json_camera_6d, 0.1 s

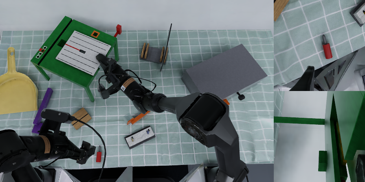R -130 -115 773, -69 -68 26, -1 -35 -94, 4. L -173 155 627, 35 19 92, 91 16 -38, 99. Camera 847, 3 -37 -93
{"right": {"position": [-0.130, -0.115, 0.773], "rotation": [-0.724, 0.651, -0.229, -0.014, -0.345, -0.938], "gripper": 0.004}, "left": {"position": [-0.173, 0.155, 0.627], "rotation": [0.220, -0.969, 0.117, 0.912, 0.161, -0.377], "gripper": 0.099}}

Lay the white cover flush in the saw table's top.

{"right": {"position": [-0.129, -0.111, 0.780], "rotation": [-0.723, 0.639, -0.262, 0.002, -0.378, -0.926], "gripper": 0.000}, "left": {"position": [-0.173, 0.155, 0.627], "rotation": [0.220, -0.969, 0.117, 0.912, 0.161, -0.377], "gripper": 0.099}}
